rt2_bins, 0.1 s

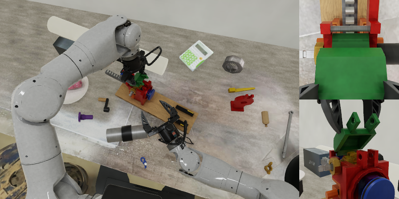R 403 27 136, 69 71 9, 72 -70 0, 89. L 504 115 195, -5 -15 -99, 96 -28 -1, 60. Camera 105 -29 965, 38 9 -92, 23 -97 0

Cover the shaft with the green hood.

0 128 128 128 128 128 128 1 128 128 126 132 126 128 203
